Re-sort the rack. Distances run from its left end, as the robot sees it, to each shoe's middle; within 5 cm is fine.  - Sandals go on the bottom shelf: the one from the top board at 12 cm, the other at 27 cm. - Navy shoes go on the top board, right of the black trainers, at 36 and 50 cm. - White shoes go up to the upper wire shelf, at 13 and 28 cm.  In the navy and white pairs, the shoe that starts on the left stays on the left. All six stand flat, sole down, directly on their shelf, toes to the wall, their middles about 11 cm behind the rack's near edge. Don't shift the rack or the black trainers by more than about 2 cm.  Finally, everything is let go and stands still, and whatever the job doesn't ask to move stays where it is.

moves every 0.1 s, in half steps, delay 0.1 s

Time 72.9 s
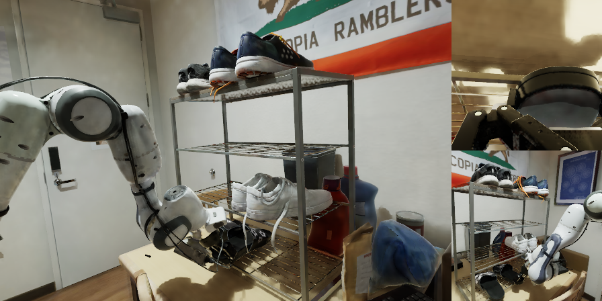C506 R493621466536584542426498567084e424488388

R515514506503498492490
R515510506503498492490
R515506506503498493490
R513504506501498494490
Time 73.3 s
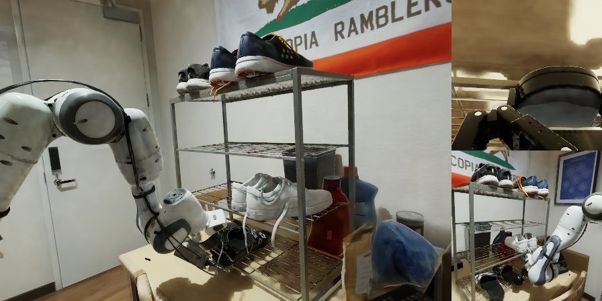C506 R493622466536583542426498567084e425490389

R513504506
R513504506
R513504506
R513504506
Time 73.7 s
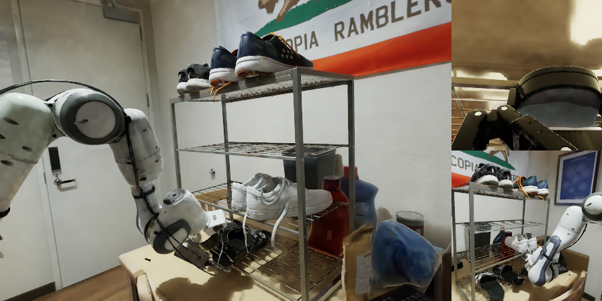C506 R493623466537583542426499567084e425490389

R513504506
R511502506
R509502505
R507500503
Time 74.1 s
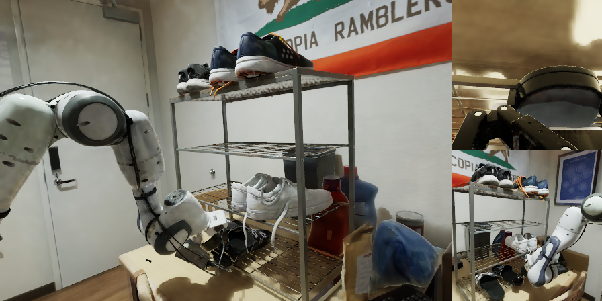C506 R494623466538582542425500567084e426491390

R504498501
R504498501
hold
hold
R500496498502500500514
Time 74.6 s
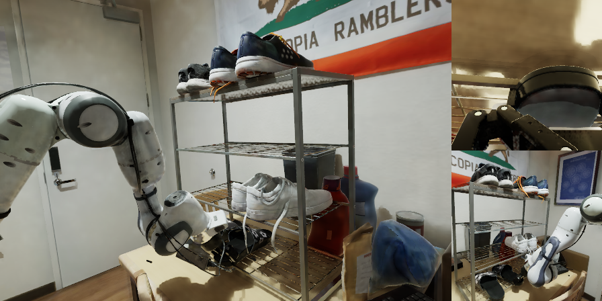C506 R495623467538582543425500567084e426491390

R500494498
R499494496
R497494496
R483478482
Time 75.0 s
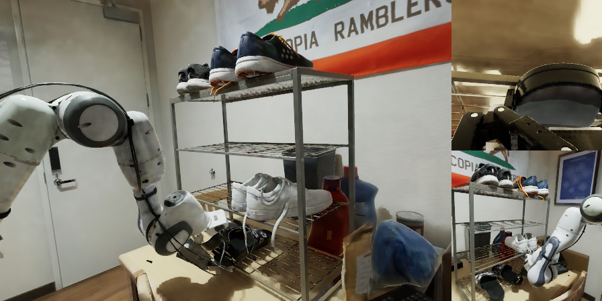C506 R495623467539581543425500567088e426491390

R471462468
R457444452
R443428440
R437418428497502505500
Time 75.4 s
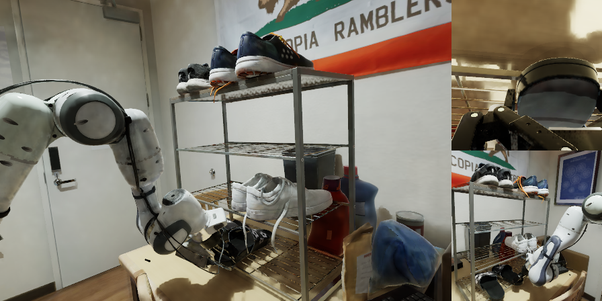C506 R495619465540581544426500567088e425489388

R435414425495504507500
R438414422492510511460
R442416419488514516460
R454416416486520518460
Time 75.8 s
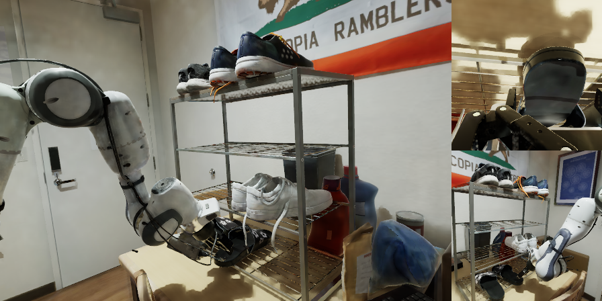C506 R491608458540581543426501568080e417479381

R461414415485524520469
R468414420485528520479
R475412423486532518488
R475408439492534511500
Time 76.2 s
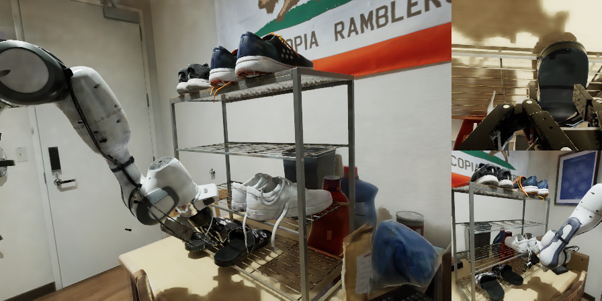C506 R491597450539585534433501574045e403470376

R474408449495536507500
R478412459500538502500
R483414464504540497500
R486414474505538491500
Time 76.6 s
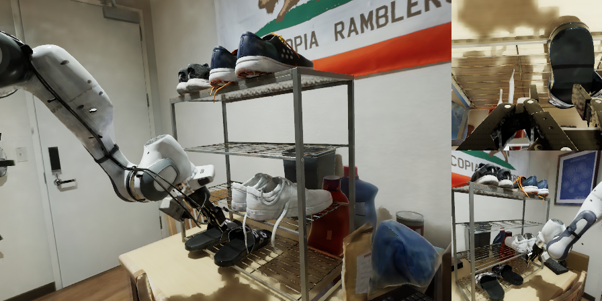C506 R492584447543586528443501582044e393465371

R491414479506538487500
R498412484508536483500
R503410492509534480500
R504410499508530475500
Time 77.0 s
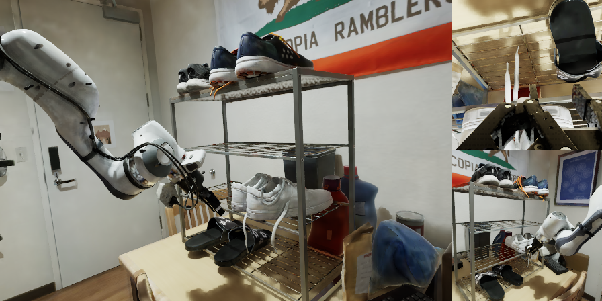C506 R492569447554580526457500590044e385463366

R505410505510526472500
R504412512509520466500
R507414517511518464500
R505414521512514460500
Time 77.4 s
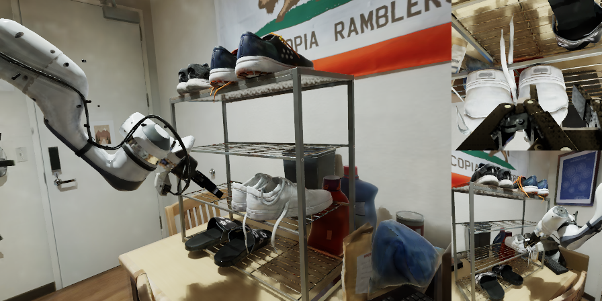C506 R492556452567570527464499593044e380462364

R506414527514510458500
R507414531514508456500
R507412535516506455500
R505436523512506468500
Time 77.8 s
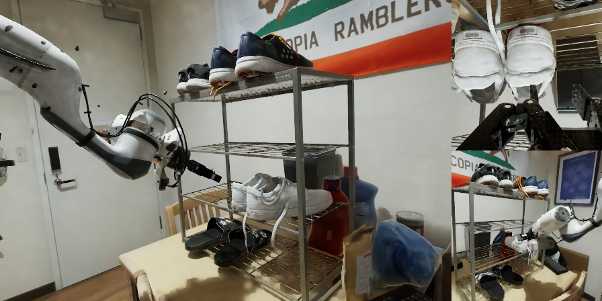C506 R492544458579553530465500594044e376462364

R503458510509506480500
R503478495505506489500
R503488490503506493500
R500492488501506494500
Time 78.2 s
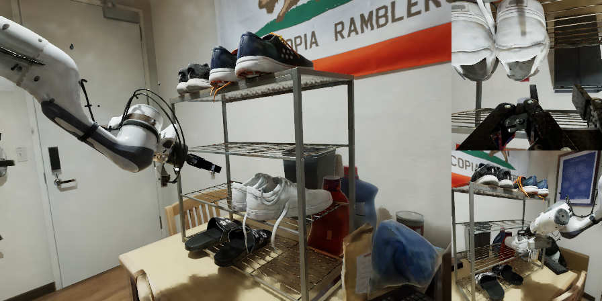C506 R493538461583545532465500594044e375462364

R500494488501506494500
R500494488501506494500
R501494490501506494500
R499494490501506494500
R499494490501506494500
R499494490501506496500
R499494490501506496500
R499494490501506496500
R499494490501506496500
R499494490501506496500
R499494490501506496500
R497496490501504496500
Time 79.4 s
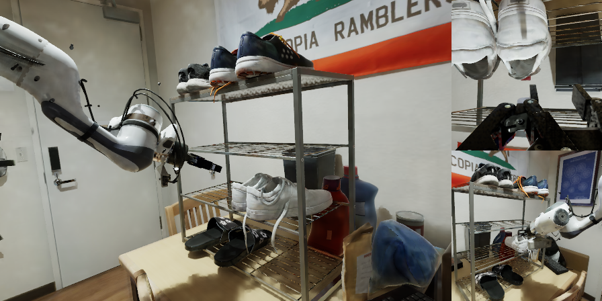C506 R493538461584544531466500594044e375462365

R497498490
R496500488
R498502488
R498504488
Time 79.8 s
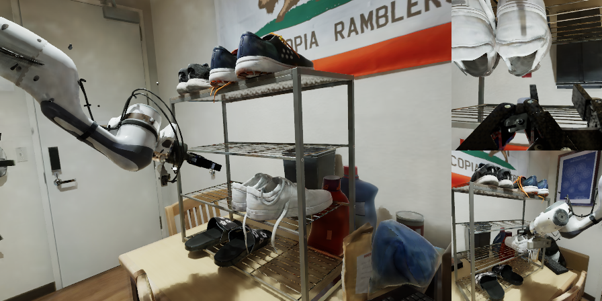C506 R493537461585543530467500594044e375462365

R496504488
R496504488
R496504488
R496504488
R521514495
R547522505
R569530516
R583538530
R589542540
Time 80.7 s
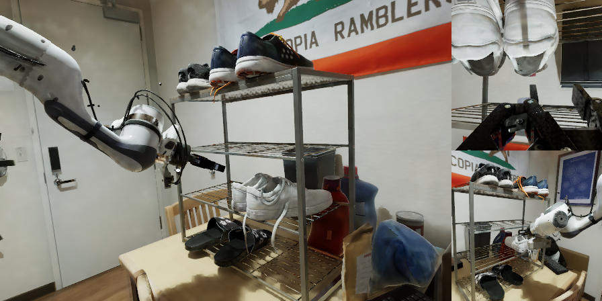C506 R497538460586541529468501595044e377462366

R589546544
R587546544
R585546542
R578544539
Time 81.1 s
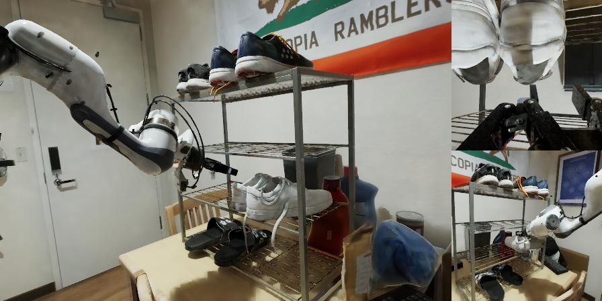C506 R506542463586541529468501595044e387464369

R574544536
R561542532
R552538527
R544534522
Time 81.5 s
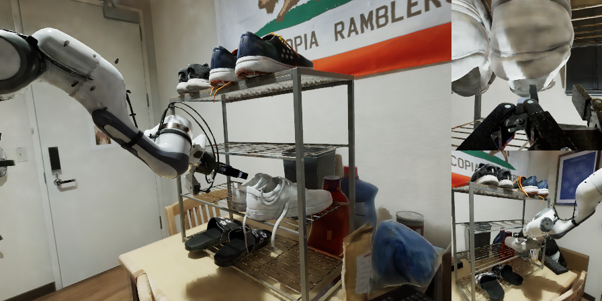C506 R516547467586542529468501595043e397467373

R539532519
R535532517
R535534515
R528530512
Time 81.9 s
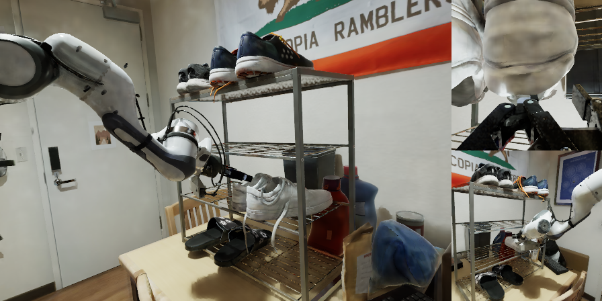C506 R519550468586542529468500595043e401469375

R524524511
R520518509
R517514508
R515514508500498502460
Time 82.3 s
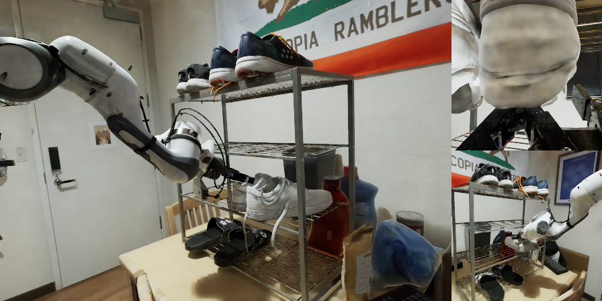C506 R520552469586542530467500595043e403470376

R515516506500498502460
R515516506498498502460
R513516506498498502469
R513518506498498502479
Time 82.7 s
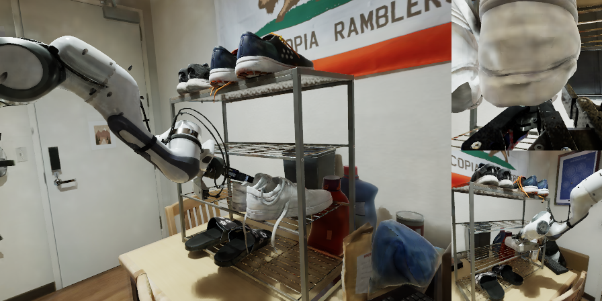C506 R521551469586542530467500595017e403470376

R515518506498498502486
R506504501498498502487
R498492498498498502487
R479480493
R462466485
R455462484
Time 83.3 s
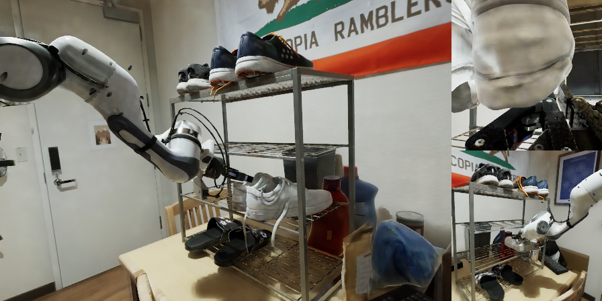C506 R520551469586542530467500595012e402469375

R453462483
R459466484
R468472486
R472476488
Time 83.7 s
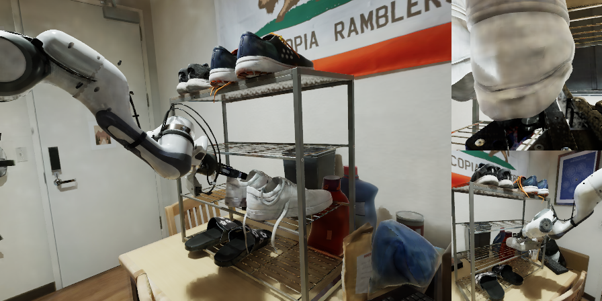C506 R515548467586542530467499595012e397467374

R477478491
R477478493
R481478495
R485480496
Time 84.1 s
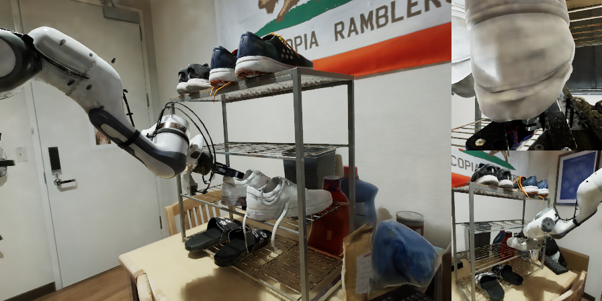C506 R512547466586542530468499595011e394466372

R490482497
R492484499
R492484501
R494484501
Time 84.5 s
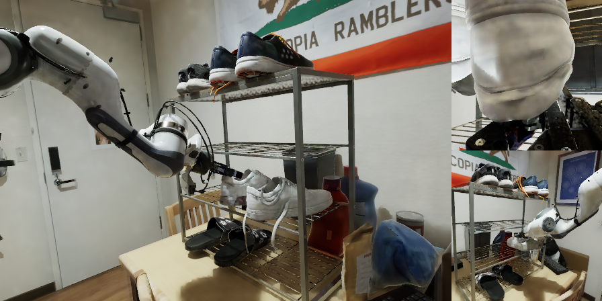C506 R511546465586542530468499595011e393466372

R496484501
R496488501
R498490500
R498492500
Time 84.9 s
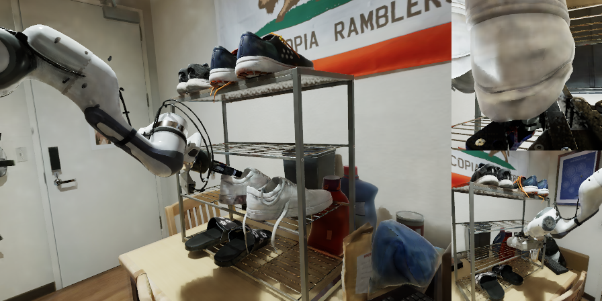C506 R511545466586542530467499595011e392465372

R498490500
R469486494
R440480488500500500490
R415472484
R400466480502500498490
R395462475
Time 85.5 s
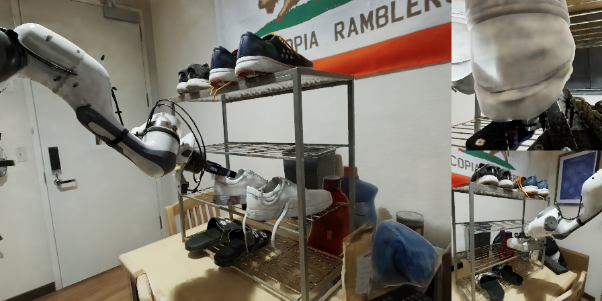C506 R506545465585543530467499594011e389464371

R397462470503502495490
R398462468505504495490
R398462466505504495490
R400462468507504495490
